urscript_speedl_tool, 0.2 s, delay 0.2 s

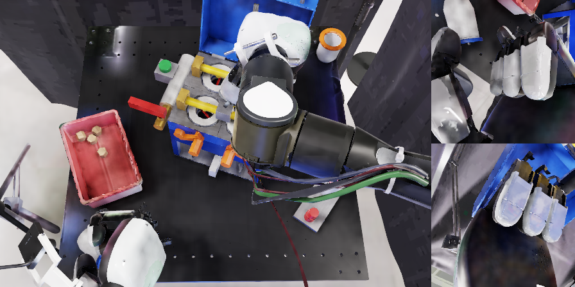R 45 565 356, -53 80 28, -39 6 -92, 38, tips 32 102 73, 33 39 78, 25 75 6, 39 75 -6, 52 74 -22. L -155 649 124, -40 86 31, 61 0 79, 49, tips 22 -105 71, 21 -31 74, 23 -72 9, 39 -70 -3, 56 -67 -12. Camera 721, 1 92 40, 100 -1 0

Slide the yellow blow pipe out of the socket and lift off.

speedl(in_tool([0.000, 0.000, 0.000, 0.00, 0.00, 0.00]), a=5) # right
rq_move(157) # right
set_thumb([0.000, 0.000, 0.000]) # right
set_index([0.000, 0.000, 0.000]) # right
set_middle([0.000, 0.000, 0.000]) # right
set_ring([0.000, 0.000, 0.000]) # right
set_little([0.000, 0.000, 0.000]) # right
speedl(in_tool([0.006, -0.019, 0.013, -0.01, 0.02, -0.06]), a=5) # left
rq_move(106) # left
set_thumb([0.000, 0.000, 0.000]) # left
set_index([0.000, 0.000, 0.000]) # left
set_middle([0.000, 0.000, 0.000]) # left
set_ring([0.000, 0.000, 0.000]) # left
set_little([0.000, 0.000, 0.000]) # left
